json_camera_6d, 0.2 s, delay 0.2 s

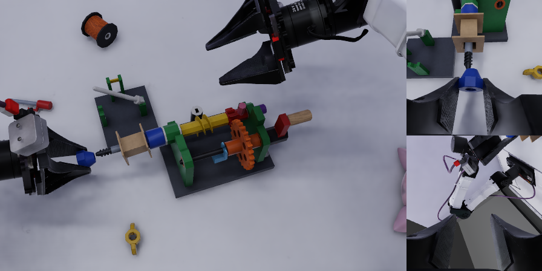R 25 -101 546, -94 26 22, 34 78 53, 45. L -197 38 665, 90 -14 41, 31 86 -41, 30. Camera 706, 5 -47 -88
{"right": {"position": [0.025, -0.101, 0.546], "rotation": [0.033, -0.570, 0.821, 0.342, 0.778, 0.527], "gripper": 0.045}, "left": {"position": [-0.197, 0.038, 0.665], "rotation": [0.293, -0.496, -0.818, 0.314, 0.858, -0.408], "gripper": 0.030}}

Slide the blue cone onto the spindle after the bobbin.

{"right": {"position": [0.025, -0.101, 0.546], "rotation": [0.033, -0.570, 0.821, 0.342, 0.778, 0.527], "gripper": 0.046}, "left": {"position": [-0.199, 0.035, 0.668], "rotation": [0.317, -0.494, -0.809, 0.340, 0.856, -0.389], "gripper": 0.000}}
